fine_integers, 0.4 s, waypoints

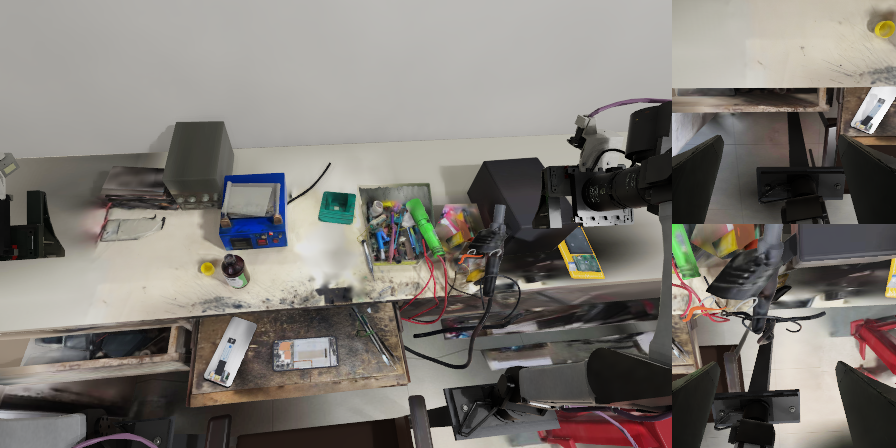R 273 -468 308, 48 -3 -87, -4 -100 2, 87. L 281 448 304, 48 0 -88, 0 -100 0, 87. Camera -19 -11 814, 52 -8 -85, -9 -100 3
27265,-46811,30762,30142,-453,7788,8700,28089,44817,30398,30435,-48,7733,8700

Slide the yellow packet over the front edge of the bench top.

30211,-62322,27961,29947,-806,8685,8700,28089,44817,30398,30435,-48,7733,8700
